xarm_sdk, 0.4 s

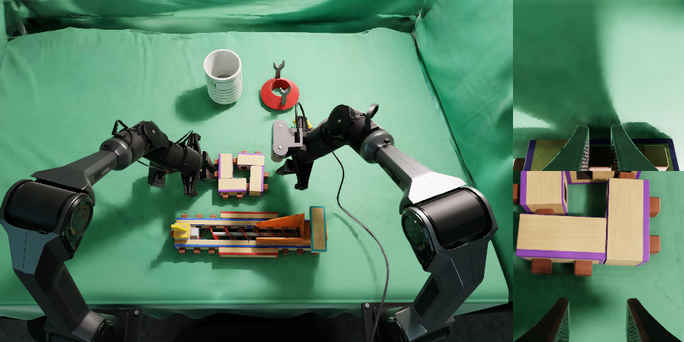R 346 -74 62, 3 48 -87, 100 -4 1, 32. L 338 90 16, -1 -50 -86, 100 -2 -1, 12. Camera 0 0 851, 38 -2 -92, -2 -100 1
right.set_servo_cartesian([345.5, -74.3, 62.5, 179.0, -29.0, 88.1])
right.set_gripper_position(275)
left.set_servo_cartesian([338.0, 89.6, 16.0, -179.6, 30.3, 89.2])
left.set_gripper_position(105)

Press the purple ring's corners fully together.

right.set_servo_cartesian([343.9, -69.1, 59.9, 180.2, -29.9, 87.0])
right.set_gripper_position(265)
left.set_servo_cartesian([339.9, 89.6, 17.0, -180.3, 30.1, 89.1])
left.set_gripper_position(0)
